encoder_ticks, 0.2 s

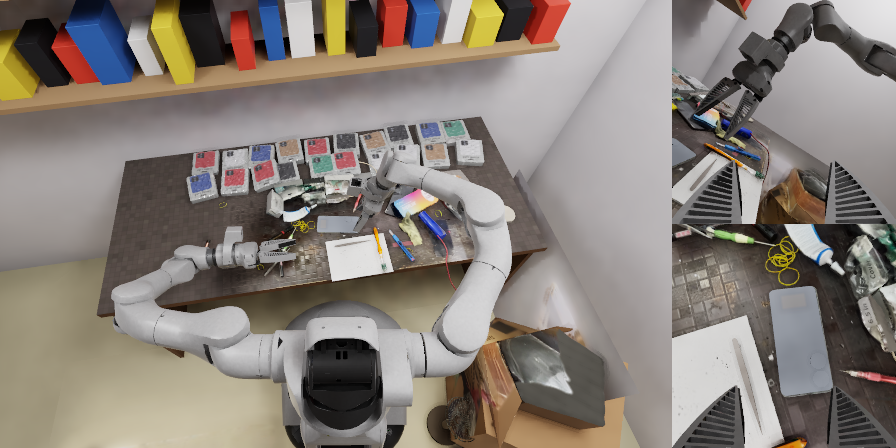R joints 26 -34 -108 -83 50 -45 48, 579 -64 103, 6 29 -95, 99 -17 1, 83. L joints 3 78 114 -85 -96 -14 -78, 412 162 185, 11 -99 -2, -83 -10 55, 86. Camera -174 -2 1274, 53 1 -85, -1 -100 -2
2345,1665,820,1106,2616,1535,2592,83,2081,2933,3347,1084,958,1888,1156,86

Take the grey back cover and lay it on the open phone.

2342,1606,838,1051,2620,1516,2575,84,2081,2933,3347,1084,958,1888,1156,88
